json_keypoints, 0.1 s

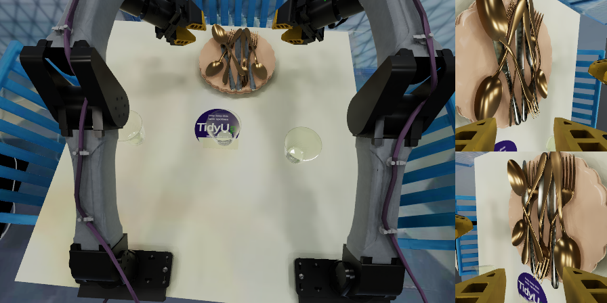R 553 -100 144, 21 74 -64, 7 -66 -75, 39. L 544 109 143, 19 -74 -65, -2 -66 75, 40. Camera 56 3 574, 37 3 -93, 4 -100 -2
{"right": {"points": [527.6, -188.7, 220.3, 550.4, -80.1, 165.9, 554.8, -118.9, 122.0]}, "left": {"points": [521.4, 197.3, 220.9, 543.6, 89.1, 165.3, 544.8, 128.7, 120.8]}}

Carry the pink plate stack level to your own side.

{"right": {"points": [540.4, -194.6, 189.2, 567.6, -86.5, 133.5, 572.1, -133.1, 85.6]}, "left": {"points": [536.5, 206.1, 186.4, 562.7, 99.0, 128.3, 563.8, 146.2, 80.6]}}
